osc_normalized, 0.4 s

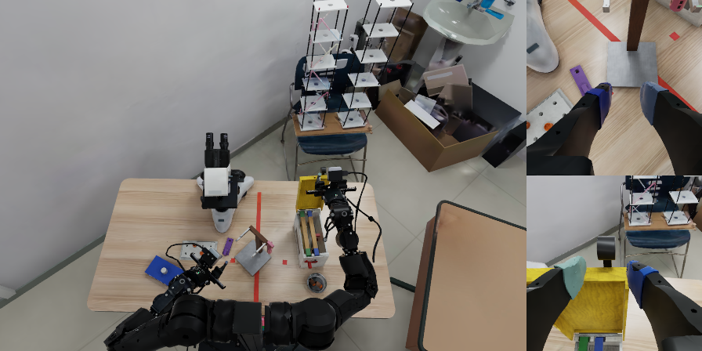R 491 -230 372, 92 11 -38, 12 -99 0, 35. L 232 122 195, 61 -54 -57, -66 -75 -1, 24. Camera -104 -26 1325, 52 1 -85, 3 -100 1

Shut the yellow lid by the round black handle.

[0.156, 0.019, -0.068, 0.000, 0.000, 0.000, 0.28, 0.000, 0.000, 0.000, 0.000, 0.000, 0.000, 0.51]
